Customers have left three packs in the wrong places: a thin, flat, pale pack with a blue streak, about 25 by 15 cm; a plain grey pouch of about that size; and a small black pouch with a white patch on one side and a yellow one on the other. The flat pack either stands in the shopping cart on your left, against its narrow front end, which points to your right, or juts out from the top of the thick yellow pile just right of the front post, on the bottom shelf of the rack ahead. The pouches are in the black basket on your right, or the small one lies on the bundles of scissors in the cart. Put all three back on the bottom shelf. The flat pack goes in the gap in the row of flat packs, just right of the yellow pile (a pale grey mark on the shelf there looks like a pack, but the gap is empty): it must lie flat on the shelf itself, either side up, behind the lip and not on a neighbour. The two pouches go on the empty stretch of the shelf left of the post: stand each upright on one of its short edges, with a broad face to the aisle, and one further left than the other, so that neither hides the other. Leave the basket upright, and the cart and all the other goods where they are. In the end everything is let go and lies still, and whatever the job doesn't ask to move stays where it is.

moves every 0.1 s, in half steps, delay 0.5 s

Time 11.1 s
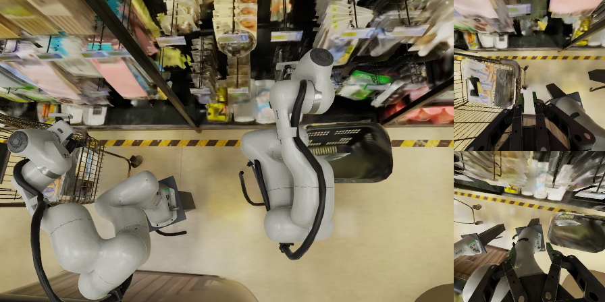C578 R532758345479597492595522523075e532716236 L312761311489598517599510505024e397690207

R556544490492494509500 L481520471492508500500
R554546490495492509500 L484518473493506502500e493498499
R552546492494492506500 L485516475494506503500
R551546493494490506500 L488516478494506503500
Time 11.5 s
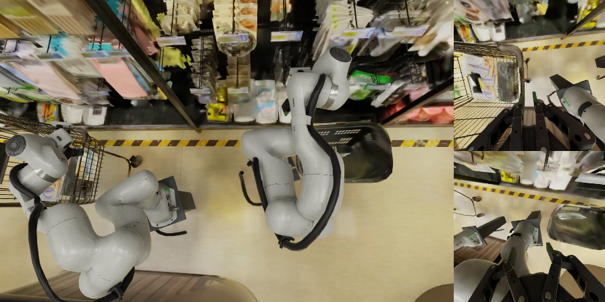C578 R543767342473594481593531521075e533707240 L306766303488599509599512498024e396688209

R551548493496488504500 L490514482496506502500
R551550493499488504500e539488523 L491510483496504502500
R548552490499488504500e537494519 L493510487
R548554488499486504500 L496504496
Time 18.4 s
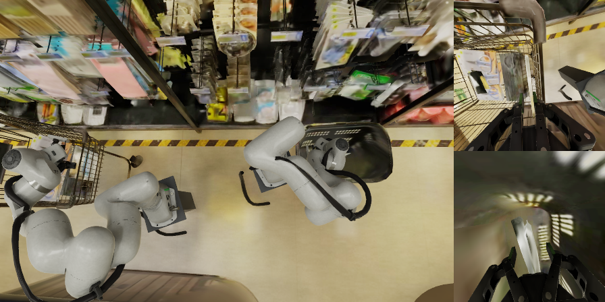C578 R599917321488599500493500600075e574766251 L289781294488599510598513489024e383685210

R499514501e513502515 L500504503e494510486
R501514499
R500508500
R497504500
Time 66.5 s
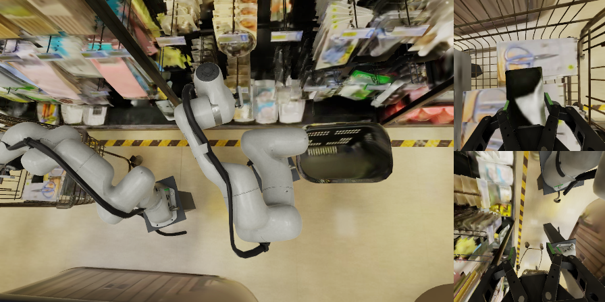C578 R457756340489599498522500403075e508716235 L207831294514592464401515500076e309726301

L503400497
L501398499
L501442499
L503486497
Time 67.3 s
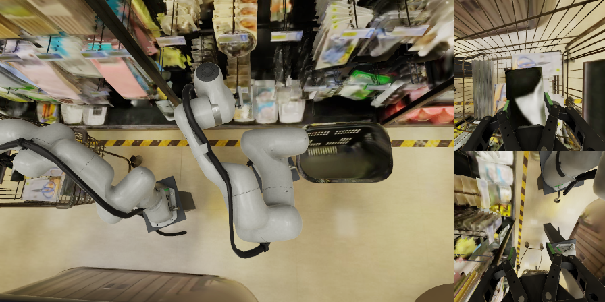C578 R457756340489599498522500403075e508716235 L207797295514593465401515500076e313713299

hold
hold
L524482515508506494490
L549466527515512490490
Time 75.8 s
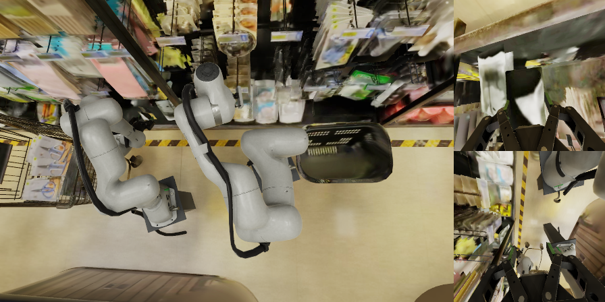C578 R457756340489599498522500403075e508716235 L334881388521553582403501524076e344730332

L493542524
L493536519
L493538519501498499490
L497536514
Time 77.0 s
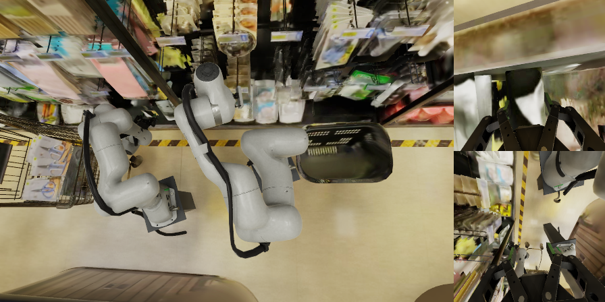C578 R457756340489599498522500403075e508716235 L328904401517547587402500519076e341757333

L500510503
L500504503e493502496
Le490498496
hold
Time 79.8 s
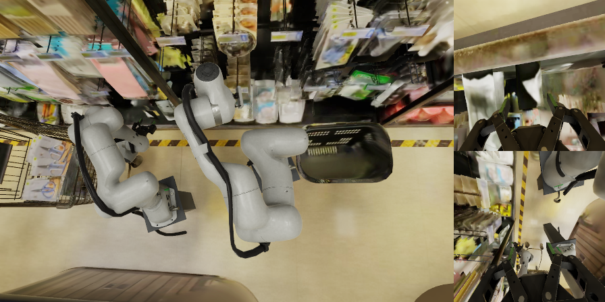C578 R457756340489599498522500403075e508716235 L329899388516548586402499519088e335750331

hold
hold
hold
hold
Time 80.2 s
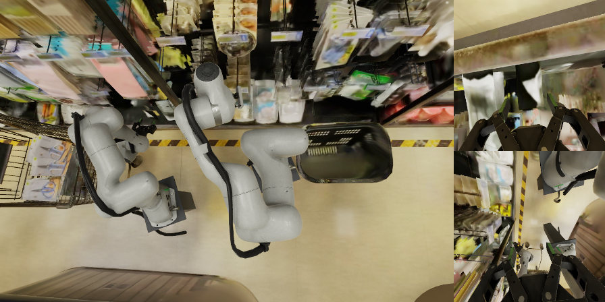C578 R457756340489599498522500403075e508716235 L329899388517548586402499519088e335750331

hold
hold
hold
hold
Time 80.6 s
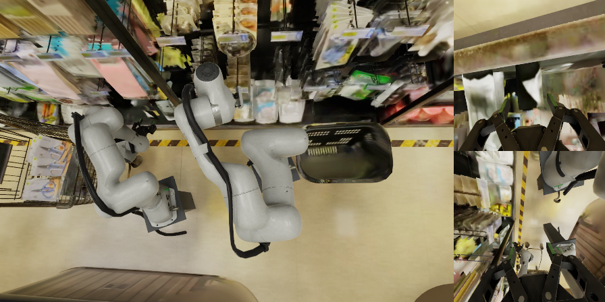C578 R457756340489599498522500403075e508716235 L329899388517548586402499519088e335750331

done
